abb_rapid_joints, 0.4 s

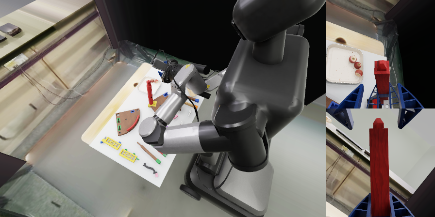R joints -4 -39 53 -104 97 56 -10, 420 -160 250, 98 13 16, -1 -76 65, 20. L joints -57 27 -63 -127 4 86 -20, 400 -99 318, 76 -43 -49, -2 -77 64, 41. Camera 104 436 910, 24 -45 -86, -88 -47 0
T_ROB_R: MoveAbsJ [-4.5,-38.6,53.3,-103.6,96.8,56.0,-10.3], vmax, fine, tool0;
T_ROB_R: g_MoveTo 20.0;
T_ROB_L: MoveAbsJ [-57.2,26.6,-63.3,-126.9,3.6,85.6,-20.4], vmax, fine, tool0;
T_ROB_L: g_MoveTo 40.7;

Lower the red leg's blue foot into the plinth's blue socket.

T_ROB_R: MoveAbsJ [-4.5,-37.6,53.8,-103.4,97.7,56.6,-11.0], vmax, fine, tool0;
T_ROB_R: g_MoveTo 0.0;
T_ROB_L: g_MoveTo 39.8;
